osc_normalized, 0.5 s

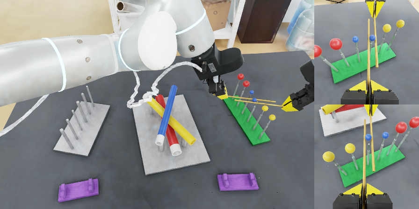R 586 -356 107, 10 49 -86, 98 -21 -1, 3. L 637 -179 109, -10 -50 -86, -98 20 0, 4. Camera 183 23 592, 66 -1 -75, -2 -100 -1

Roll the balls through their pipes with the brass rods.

[-0.006, -0.035, 0.001, 0.000, 0.000, 0.000, 1.00, -0.012, -0.042, 0.001, 0.000, 0.000, 0.000, 1.00]
